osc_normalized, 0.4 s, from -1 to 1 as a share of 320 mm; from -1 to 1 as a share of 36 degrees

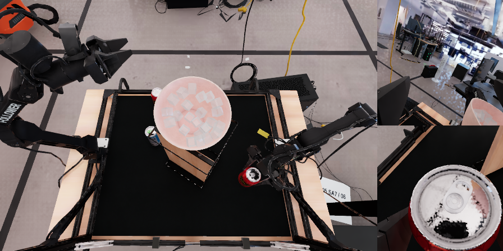R -126 -228 165, -39 64 -66, 85 52 -1, 66. L 116 167 579, 43 -90 10, -85 -36 38, 79. Camera -249 6 924, 41 1 -91, 1 -100 -1

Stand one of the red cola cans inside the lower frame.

[0.074, 0.026, 0.053, -0.010, -0.005, -0.159, -0.25, 0.000, 0.000, 0.000, 0.000, 0.000, 0.000, -1.00]
